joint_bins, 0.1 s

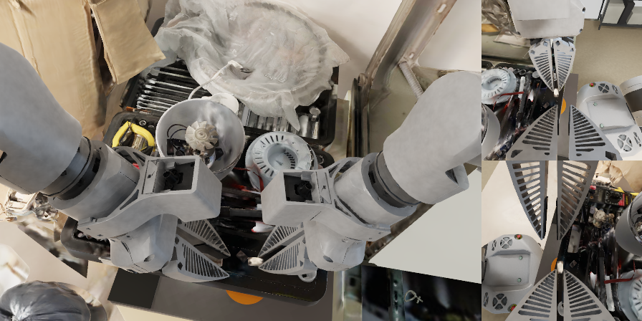R joints 16 -46 -78 -121 32 -69 42, 435 -18 91, 4 33 -94, 100 -6 2, 8. L joints -1 61 61 -115 -22 34 -66, 425 56 125, -9 -55 -83, -99 15 0, 19. Camera 250 102 628, 54 -15 -83, -11 -99 11

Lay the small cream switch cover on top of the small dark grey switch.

129 126 126 127 138 129 119 9 128 127 128 128 128 128 128 41
